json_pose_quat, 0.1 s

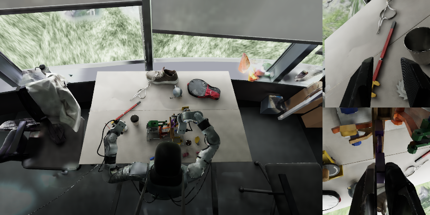R 329 -50 179, 22 31 -92, -11 95 29, 10. L 303 300 154, 89 -14 -43, -35 -81 -47, 31. Camera -92 37 1154, 46 1 -89, 7 -100 2
{"right": {"position": [0.329, -0.050, 0.179], "rotation": [0.119, -0.039, 0.980, 0.155], "gripper": 0.010}, "left": {"position": [0.303, 0.300, 0.154], "rotation": [0.105, -0.793, 0.293, -0.524], "gripper": 0.031}}

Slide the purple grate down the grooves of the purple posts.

{"right": {"position": [0.328, -0.049, 0.175], "rotation": [0.116, -0.042, 0.980, 0.156], "gripper": 0.000}}
